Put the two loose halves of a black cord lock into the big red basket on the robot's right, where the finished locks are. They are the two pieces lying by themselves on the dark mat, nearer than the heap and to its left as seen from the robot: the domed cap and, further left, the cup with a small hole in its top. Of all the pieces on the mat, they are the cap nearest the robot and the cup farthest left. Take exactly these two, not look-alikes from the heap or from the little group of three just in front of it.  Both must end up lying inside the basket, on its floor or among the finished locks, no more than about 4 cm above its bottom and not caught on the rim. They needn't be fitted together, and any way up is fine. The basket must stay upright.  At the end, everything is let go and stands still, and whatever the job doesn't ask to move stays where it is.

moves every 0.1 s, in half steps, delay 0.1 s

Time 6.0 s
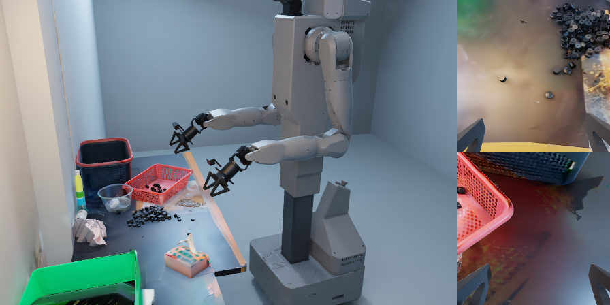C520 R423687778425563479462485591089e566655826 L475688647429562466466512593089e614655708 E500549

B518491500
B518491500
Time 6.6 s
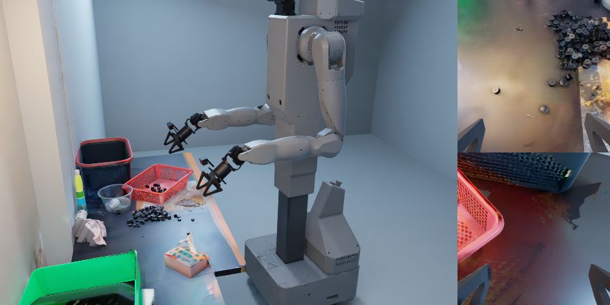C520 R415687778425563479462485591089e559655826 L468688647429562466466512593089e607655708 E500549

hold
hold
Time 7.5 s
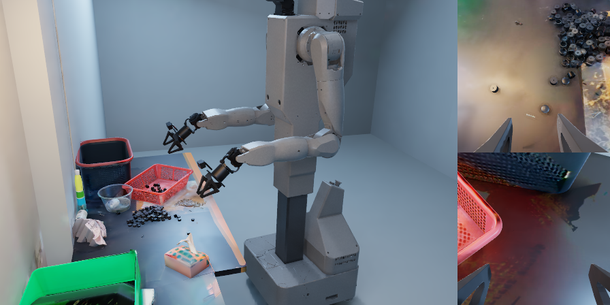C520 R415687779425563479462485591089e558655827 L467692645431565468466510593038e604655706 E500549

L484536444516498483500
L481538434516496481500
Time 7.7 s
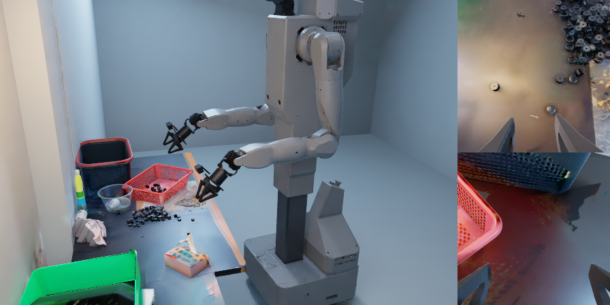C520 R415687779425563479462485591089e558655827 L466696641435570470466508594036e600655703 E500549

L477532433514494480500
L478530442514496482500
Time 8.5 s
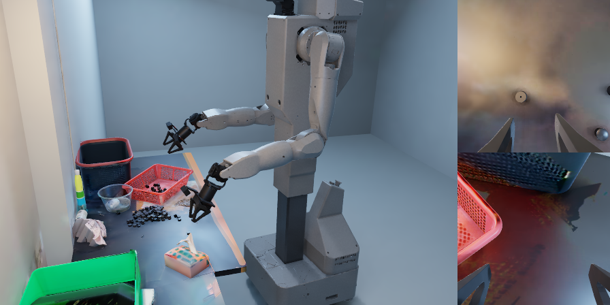C520 R415687779425563479462485591089e558655826 L461708624451584479463501593036e582650689 E500549

L495508485
L493502491502500501500
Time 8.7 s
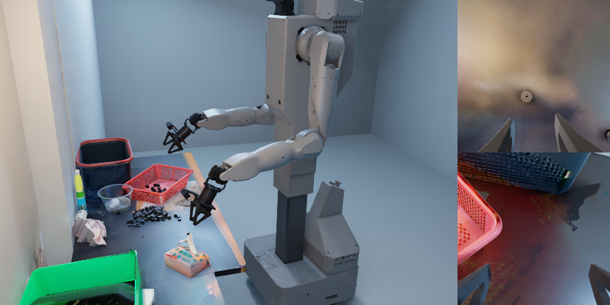C520 R415687779425563479462485591089e558655826 L462710622452585479462501593036e581649687 E500549

L495504491
L496506490e497494480
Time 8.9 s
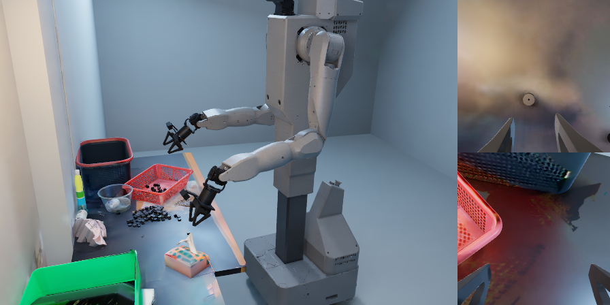C520 R415687779425563479462485591089e558655826 L461710621452585480462501593036e580649687 E500549

L494506487e496492477
L499502482
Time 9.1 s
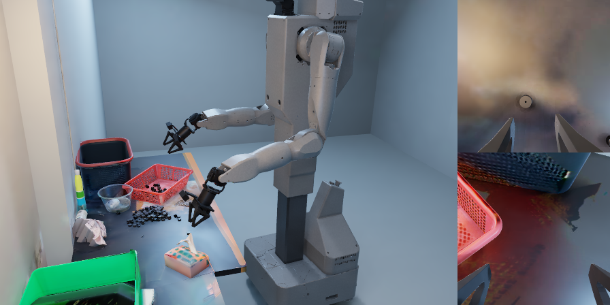C520 R415687779425563479462485591089e558655826 L460711622451585482463499593036e580649685 E500549

L500498485
L499496493
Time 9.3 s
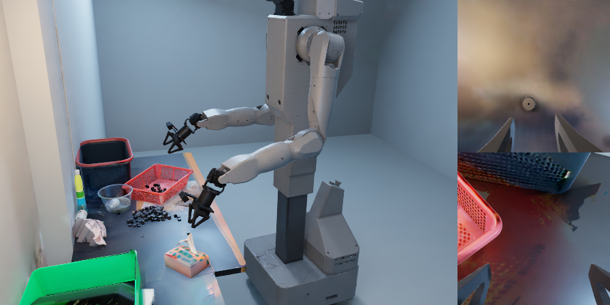C520 R415687779425563479462485591089e558655826 L460712621451585481463499593036e580648684 E500549

hold
hold
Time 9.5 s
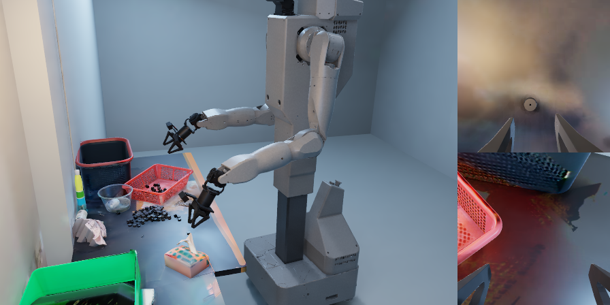C520 R415687779425563479462485591089e558655826 L460712620451585481463499593036e580648684 E500549

L493506495
L488514491
L487520490
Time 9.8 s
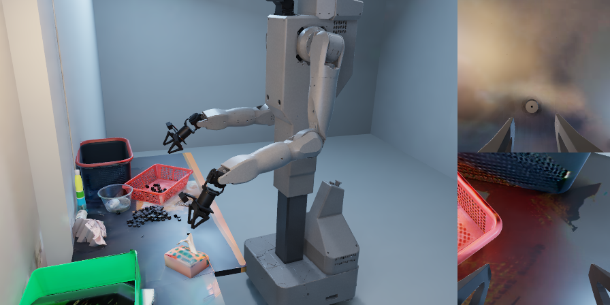C520 R415687779425563479462485591089e558655826 L460713619451585481463500593036e579648684 E500549

L488518493
L489516496
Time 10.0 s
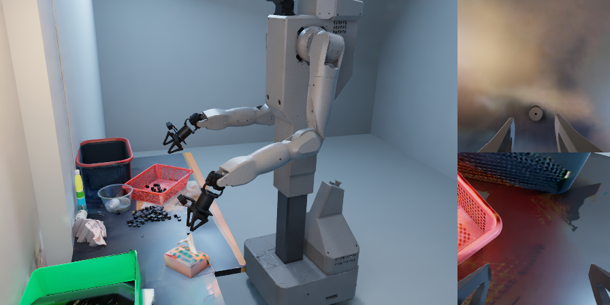C520 R415687779425563479462485591089e558655826 L459715618451585480462500593036e577647683 E500549

L493508497
L494508500
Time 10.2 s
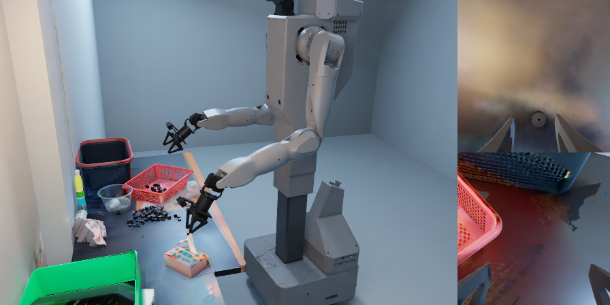C520 R415687779425563479462485591089e558655826 L458716617452585480462500593036e576647683 E500549

L494512500
L494514500
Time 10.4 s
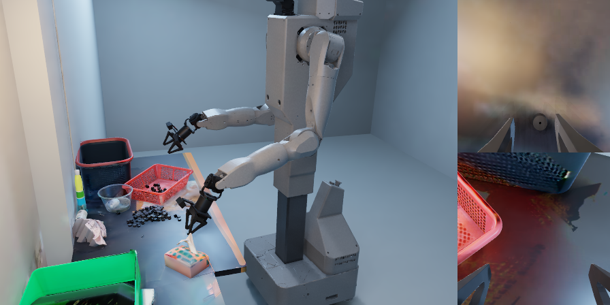C520 R415687779425563479462485591089e558655826 L458717617451585480462500593036e575646682 E500549

L496512500
L496508500
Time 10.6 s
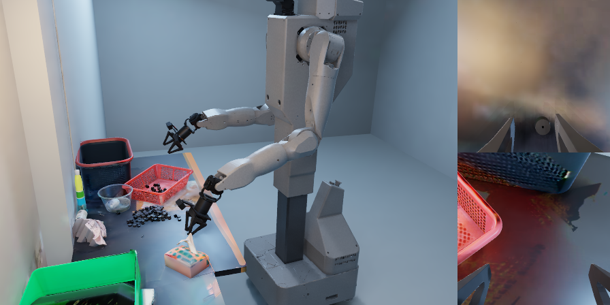C520 R415687779425563479462485591089e558655826 L458718616452585480462501592036e574646682 E500549

L495504502500500500464
L497502503500502500464
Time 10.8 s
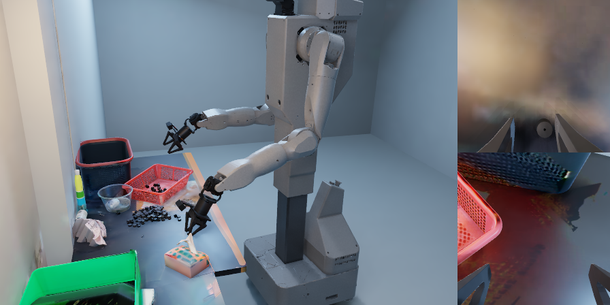C520 R415687779425563479462485591089e558655826 L458719616452585479462501592029e574646682 E500549

L497500503500502500480e501498492
L499500504502500501489
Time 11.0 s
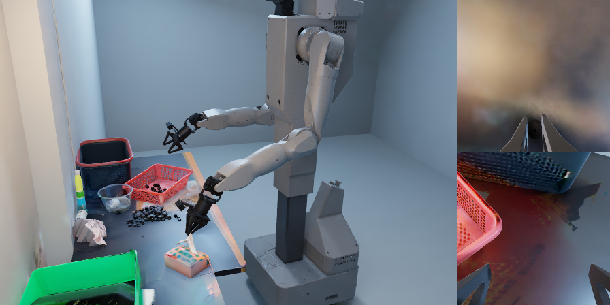C520 R415687779425563479462485591089e558655826 L457719616452585480462501593013e573646682 E500549

L499500502502500501489
L503500497500500500489
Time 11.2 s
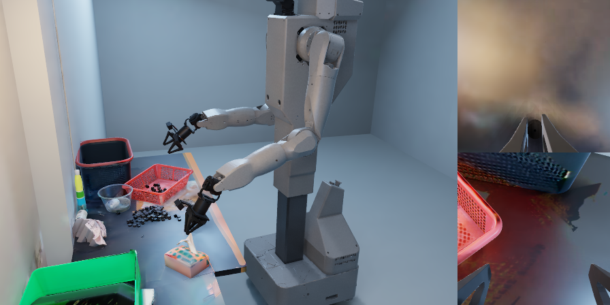C520 R415687779425563479462485591089e558655827 L456719618451585481463500593013e573645682 E500549

hold
hold
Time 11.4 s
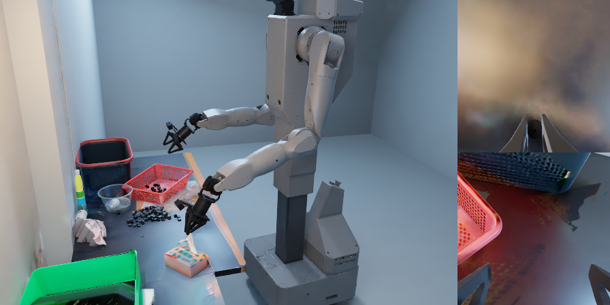C520 R415687779425563479462485591089e558655827 L456719617451585480463500593013e573645681 E500549

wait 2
L499486504
L498472506
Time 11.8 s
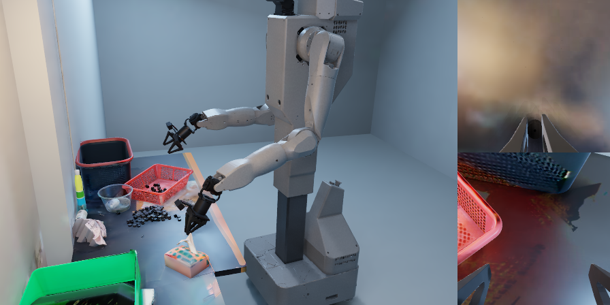C520 R415687779425563479462485591089e558655827 L456718617451585480463500593013e574645681 E500549

L491456516
L490452526
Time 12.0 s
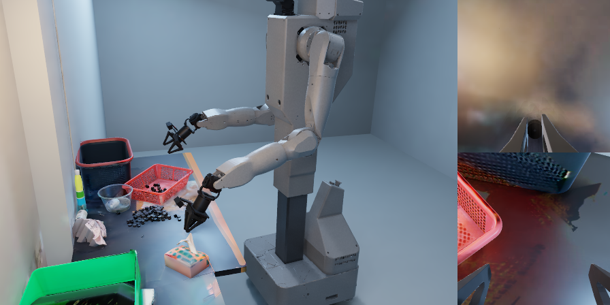C520 R415687779425563479462485591089e558655827 L456715618451585481463500593013e574646682 E500549

L484460545
L480470561500502500490
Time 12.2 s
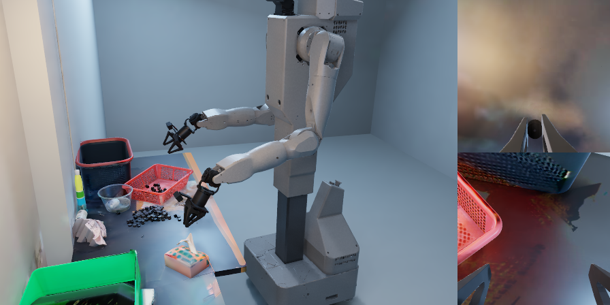C520 R415687779425563479462485591089e558655827 L455709619451585479462501593013e575646682 E500549

L474480580503508499490
L473486584503512499490
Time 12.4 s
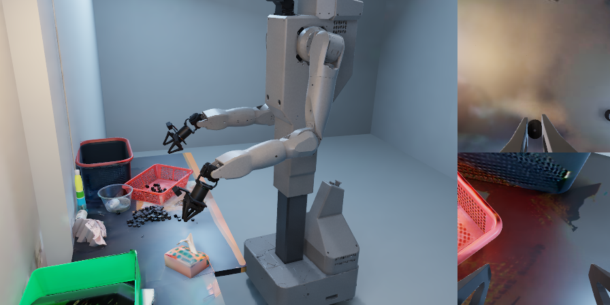C520 R415687779425563479462485591089e558655827 L453706625451585480463501593013e575647685 E500549

L475484572500514500490
L477482568500514500490e507502503
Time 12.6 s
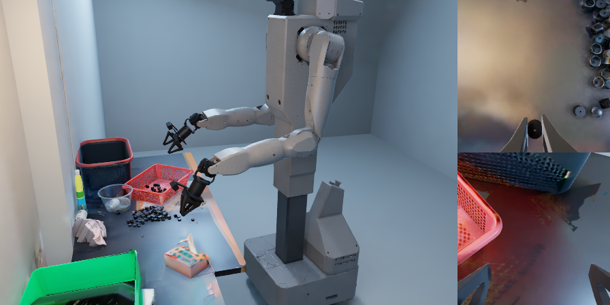C520 R415687779425563479462485591089e558655827 L450705633451585483468500595013e575648687 E500549

L477480568500516500490
L478480565500516500490
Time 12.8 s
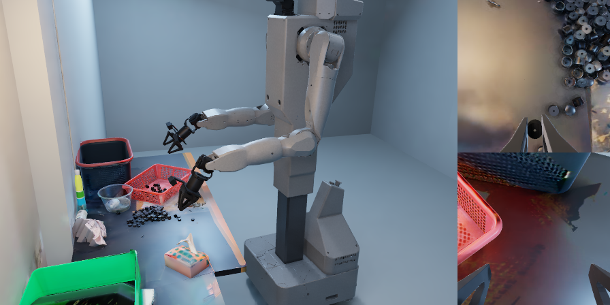C520 R415687779425563479462485591089e558655827 L447703642449585486473500596013e575648688 E500549

L480478555500516500490
L482476545497518501490
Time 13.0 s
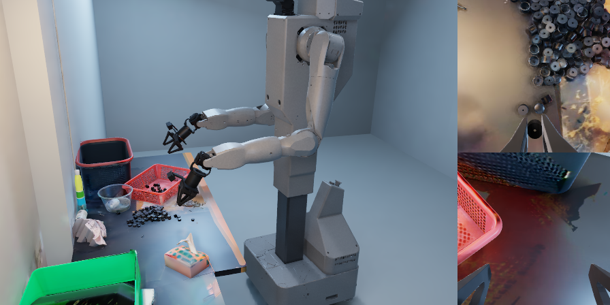C520 R415687779425563479462485591089e558655827 L445703651449586491480498598013e577648685 E500549

L475470535495518502490
L470472553497518501490e488482465
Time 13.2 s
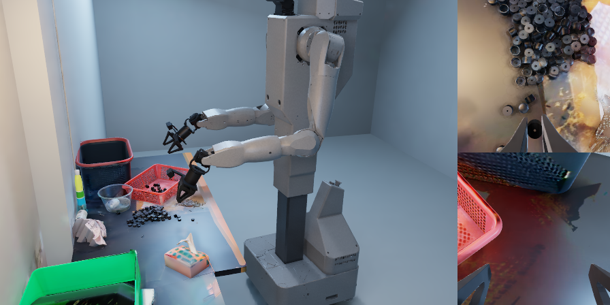C520 R415687779425563479462485591089e558655827 L444701655449586493486500599013e578646680 E500549

L470478570500522500490e485482468
L472476560499522502490
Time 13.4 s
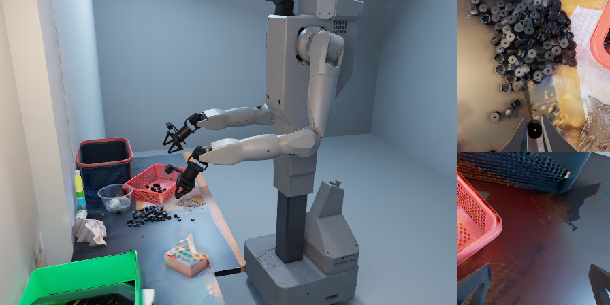C520 R415687778425563479461485591089e558655827 L441700662449586497493500600013e577645677 E500549

L472478553499520502490
L470480559499520502490
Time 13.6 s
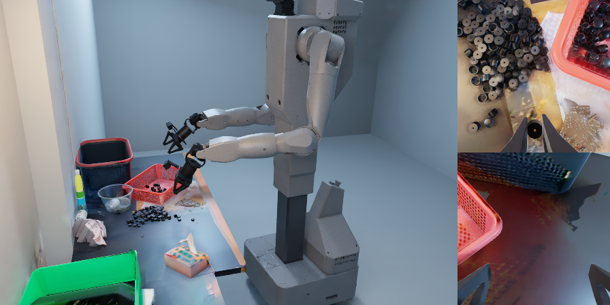C520 R415687778425563479461485591089e558655827 L438698669448586501501499600013e575643676 E500549

L470484563499522502490
L471486566500522500490e468480478
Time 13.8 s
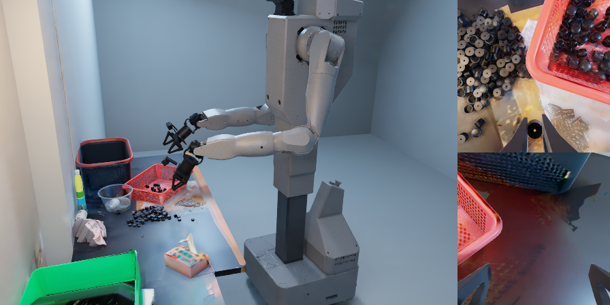C520 R415687778425563479461485591089e558655827 L436697676448585505509499600013e572642675 E500549

L470488563499520502490e465478480
L468484554499520502490
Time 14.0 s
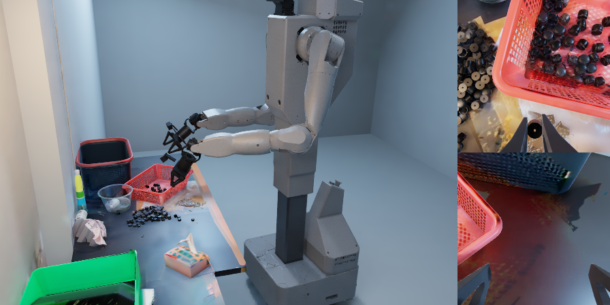C520 R415687778425563479461485591089e558655827 L434696685449586510517499598013e569641673 E500549

L468486554499520502490
L467488560499518502490
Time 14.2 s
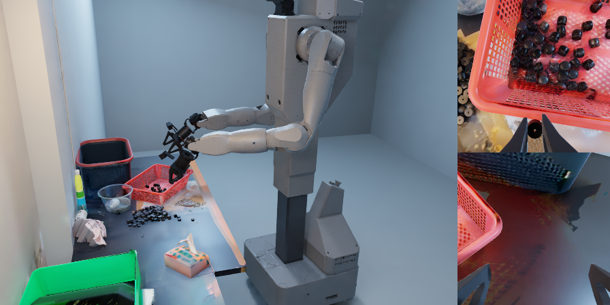C520 R415687778425563479461485591089e558655827 L431696690450586513524499597013e566639672 E500549

L469492567499518502490
L469494576502520501490e455480506
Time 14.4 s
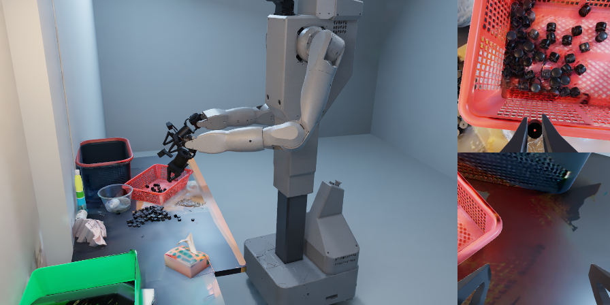C520 R415687778425563479461485591089e558655827 L429695694451586515530500595013e563637672 E500549

L468494580502520501490e451478509
L464490568501516503490
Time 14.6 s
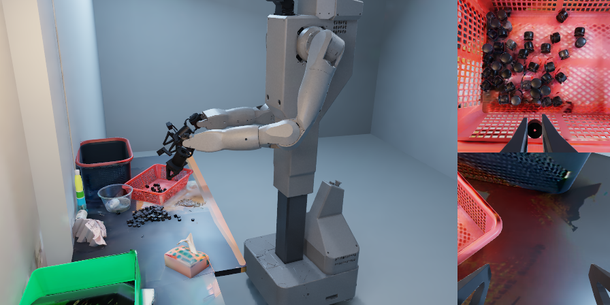C520 R415687778425563479461485591089e558655827 L427696703453586519537500593013e559636673 E500549

L462496562499514502490
L467506571500514500490
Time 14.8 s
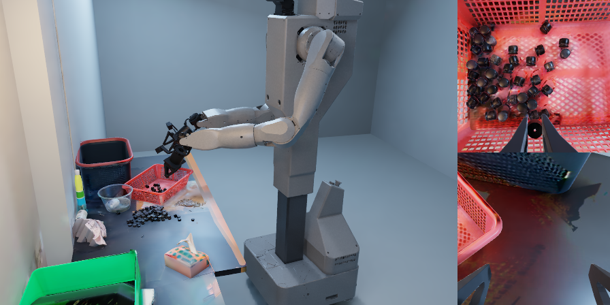C520 R415687779425563479461485591089e558655827 L424696709453586522542500591013e554634674 E500549

L471516577502514501490
L471520577502514501490
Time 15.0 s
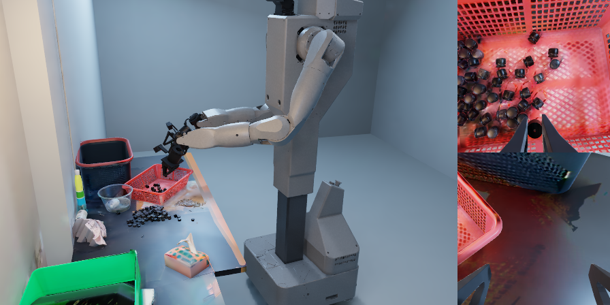C520 R415687779425563479461485591089e558655827 L421698715454586524546500589013e550633677 E500549

L475530568500508500490
L473534562
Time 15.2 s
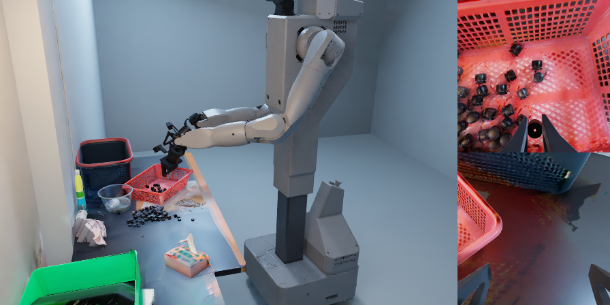C520 R415687779425563479461485591089e558655827 L419701722456586526550500587013e547632682 E500549

L479538558
L483540549e471494545
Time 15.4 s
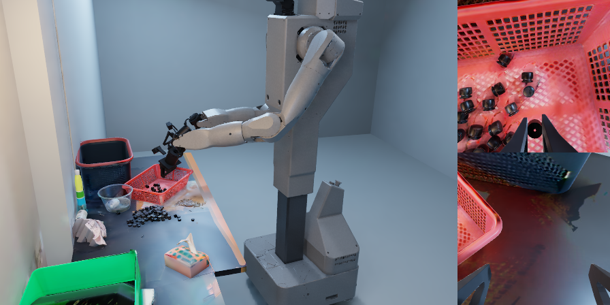C520 R415687778425563479461485591089e558655827 L417705727456586527550499586013e543632687 E500549

L487532538e476492533
L487522523
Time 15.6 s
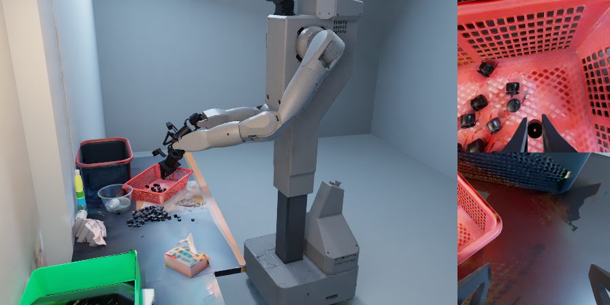C520 R415687779425563479461485591089e558655827 L416710732456586527551499586013e541632691 E500549

L485516516
L490516515
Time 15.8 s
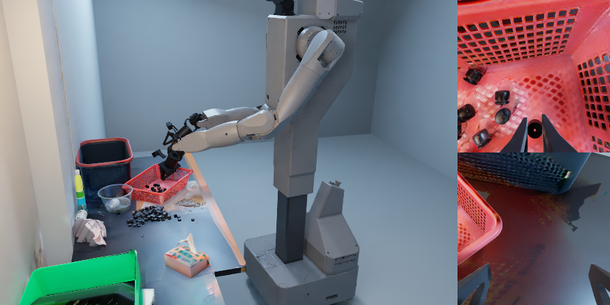C520 R415687779425563479461485591089e558655827 L415712735456586527551499586013e539631694 E500549

L495516513
L495512513
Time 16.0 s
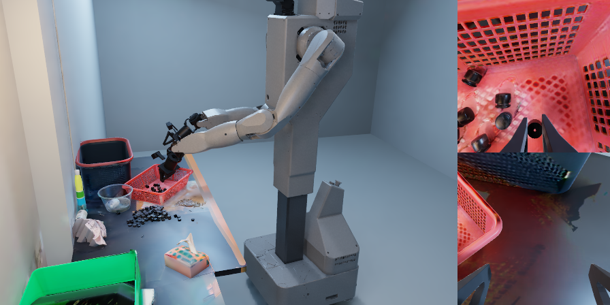C520 R415687779425563479461485591089e558655827 L415714734456586527550499586013e538631696 E500549

L492508514
L492508514
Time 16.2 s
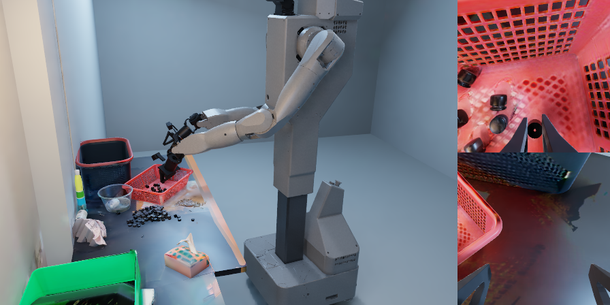C520 R415687779425563479461485591089e558655827 L414716735456586527550499586013e538631697 E500549

L494510510
L496508509
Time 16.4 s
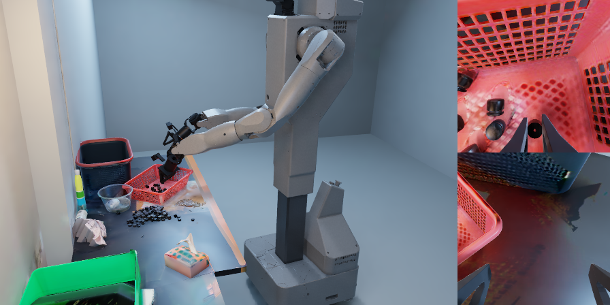C520 R415687778425563479461485591089e558655827 L414717736456586527550499586013e537631699 E500549

L497504507
L498498506499502502515
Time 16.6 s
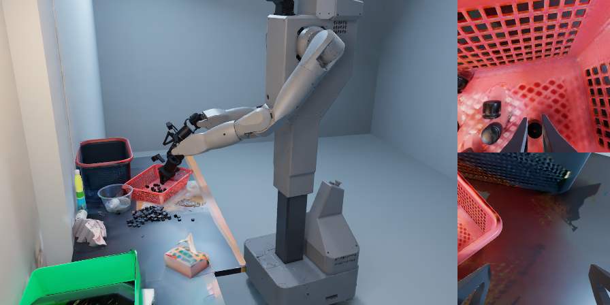C520 R415687778425563479461485591089e558655827 L414718736456586526550499587013e536630700 E500549

L497496503499502502515
L497498501500500500513
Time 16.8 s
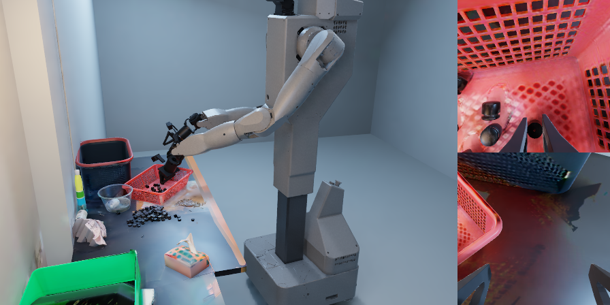C520 R415687778425563479461485591089e558655827 L414718736456586526550499586018e536630700 E500549

L497498503
L497496503
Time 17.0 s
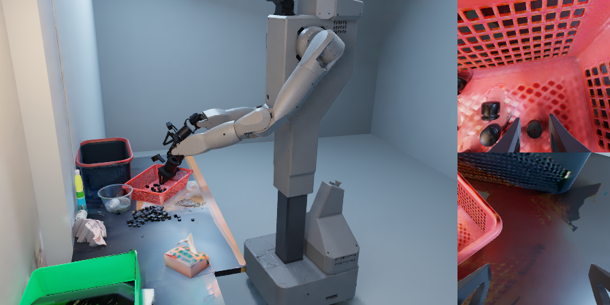C520 R415687778425563479461485591089e558655827 L414718736456586526551500586025e536630700 E500549

L499498504
hold
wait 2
